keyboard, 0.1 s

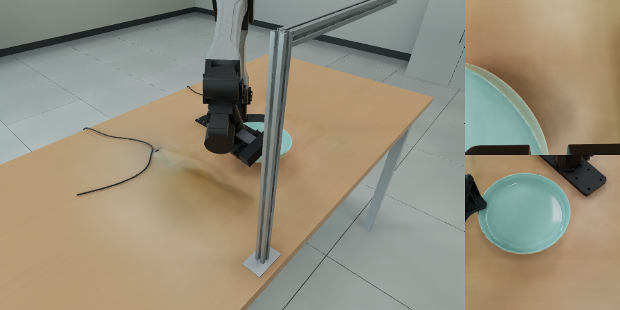R 1 483 678, 28 92 26, -70 38 -60, 3. Camera 542, 0 59 80, 100 0 0

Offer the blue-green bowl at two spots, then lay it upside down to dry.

> x3
